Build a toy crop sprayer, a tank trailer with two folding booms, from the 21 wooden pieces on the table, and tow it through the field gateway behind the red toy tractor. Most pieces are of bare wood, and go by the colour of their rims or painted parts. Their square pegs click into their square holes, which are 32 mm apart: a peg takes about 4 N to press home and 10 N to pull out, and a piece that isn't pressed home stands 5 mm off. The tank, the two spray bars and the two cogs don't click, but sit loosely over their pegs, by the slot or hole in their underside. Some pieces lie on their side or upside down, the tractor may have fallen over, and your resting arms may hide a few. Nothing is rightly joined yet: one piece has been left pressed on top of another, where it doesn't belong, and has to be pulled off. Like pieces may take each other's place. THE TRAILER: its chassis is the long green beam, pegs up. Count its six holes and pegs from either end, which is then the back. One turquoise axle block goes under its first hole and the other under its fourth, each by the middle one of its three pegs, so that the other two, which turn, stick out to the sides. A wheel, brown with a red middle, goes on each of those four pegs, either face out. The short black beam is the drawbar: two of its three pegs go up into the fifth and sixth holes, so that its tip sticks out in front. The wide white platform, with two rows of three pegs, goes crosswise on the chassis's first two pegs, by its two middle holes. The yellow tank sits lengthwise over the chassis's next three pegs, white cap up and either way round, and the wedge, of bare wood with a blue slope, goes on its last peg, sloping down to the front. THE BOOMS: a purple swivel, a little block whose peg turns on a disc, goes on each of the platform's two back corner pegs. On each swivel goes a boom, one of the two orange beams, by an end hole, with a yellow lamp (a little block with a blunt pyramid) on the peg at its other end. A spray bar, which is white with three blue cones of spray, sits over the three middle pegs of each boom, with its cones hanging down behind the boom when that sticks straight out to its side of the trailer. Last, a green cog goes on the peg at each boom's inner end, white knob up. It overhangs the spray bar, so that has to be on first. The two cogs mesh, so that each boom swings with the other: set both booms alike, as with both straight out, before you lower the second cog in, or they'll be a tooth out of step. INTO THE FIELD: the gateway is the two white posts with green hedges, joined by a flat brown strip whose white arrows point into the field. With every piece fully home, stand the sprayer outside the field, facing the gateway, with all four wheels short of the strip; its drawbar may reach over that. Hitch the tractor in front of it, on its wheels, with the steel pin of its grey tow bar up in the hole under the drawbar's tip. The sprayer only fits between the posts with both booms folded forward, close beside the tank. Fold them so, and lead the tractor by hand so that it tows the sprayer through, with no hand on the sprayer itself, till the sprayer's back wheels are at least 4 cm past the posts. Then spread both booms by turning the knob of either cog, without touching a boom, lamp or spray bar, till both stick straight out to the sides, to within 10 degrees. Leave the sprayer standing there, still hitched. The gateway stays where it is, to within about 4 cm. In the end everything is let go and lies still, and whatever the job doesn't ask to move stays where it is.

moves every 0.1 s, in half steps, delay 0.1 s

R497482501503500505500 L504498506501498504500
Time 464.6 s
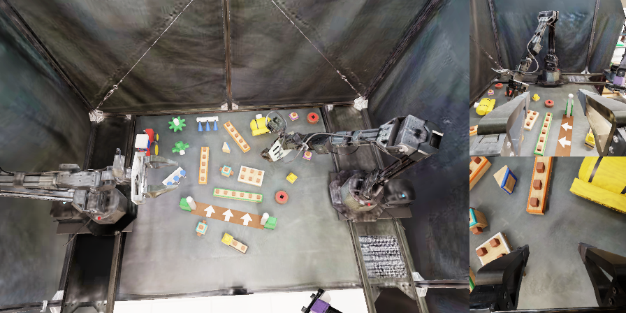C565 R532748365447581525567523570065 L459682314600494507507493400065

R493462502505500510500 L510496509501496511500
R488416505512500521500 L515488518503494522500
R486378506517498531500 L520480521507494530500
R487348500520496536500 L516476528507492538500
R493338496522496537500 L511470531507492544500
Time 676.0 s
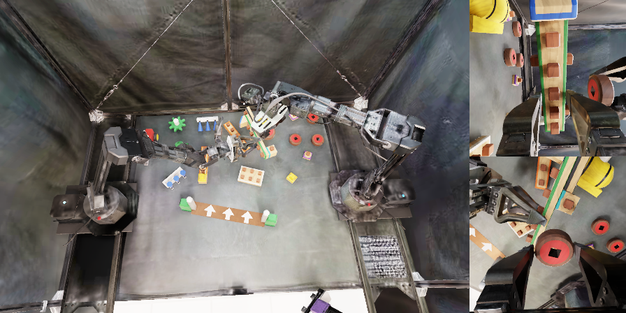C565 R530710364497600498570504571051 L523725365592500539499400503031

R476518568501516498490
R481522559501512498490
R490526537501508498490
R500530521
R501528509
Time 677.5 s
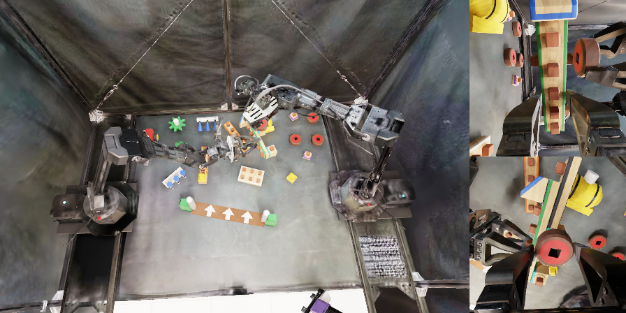C565 R525717376497600498577503564051 L523725365592500539499400503031

hold
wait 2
R501502498
R502504492498498499490
R502504492
R502502494
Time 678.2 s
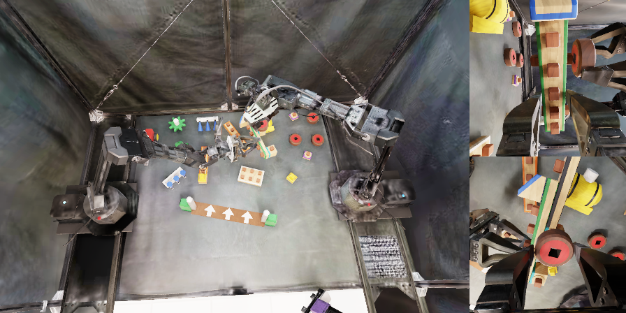C565 R526718375498600498577503564051 L523725365592500539499400503031

hold
hold
R499498496
R499496496
R499498497
hold
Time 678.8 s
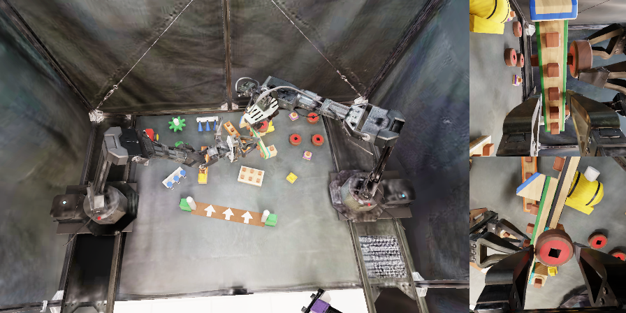C565 R526719375498600498577503564051 L523726365592501539500400503031

R497498497
R498500499
R497498503
R501502504
R499502502
R496504499
R498506499
R499510502
R501510503
R501508503
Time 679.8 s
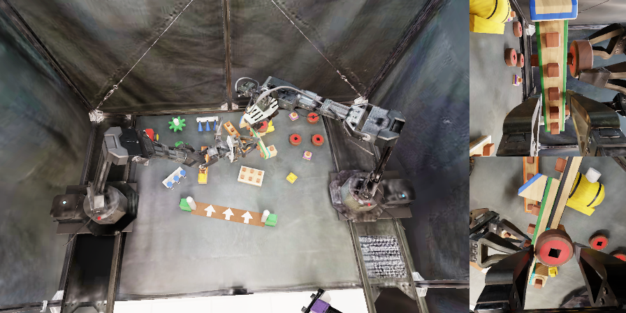C565 R526719375497600498576504564051 L523726365592501539500400503031

R500510500
R500508500 L501496498
R500508500 L500496500
R500506500
R500506500
R500506500
R502506501
R502504501
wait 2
L503496499
L502494501
L502496501
hold
L502496501
L502494501
L502496501
L502494501
hold
L499496502
L499496502
L502496501
L502496501
L502496501
hold
L502496501
L502496501
L500498500
R500488500
R499476502
R503468484
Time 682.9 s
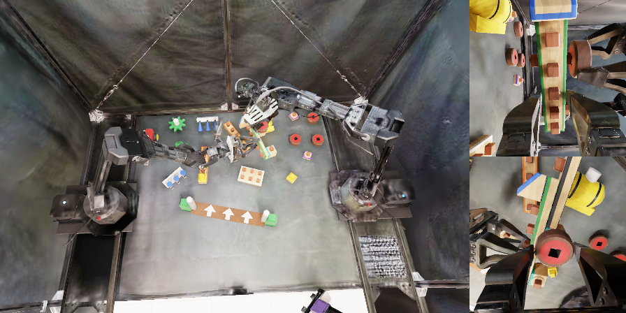C565 R526719375498600497576503564051 L523726365592501539500400503031

R506460468
R508458448 L498504499
R511456432502498507490 L498506499
R511456428504498508490 L498508499
R511458432504498508490 L496508499
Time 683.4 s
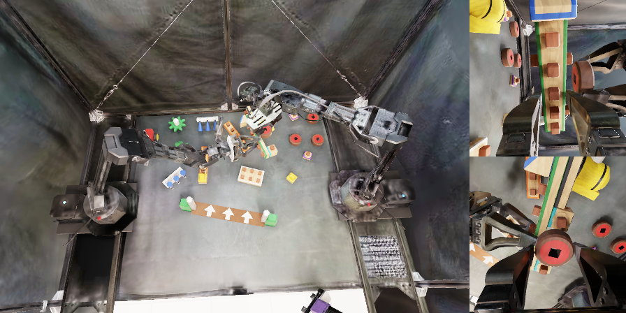C565 R529715367500600496577503564051 L524725365592499539498400502031

R507462446504498508490 L496508499
R505468458502498507490 L499508497
R504476476 L496508499
R500480487 L496506499
R500482494 L496508499
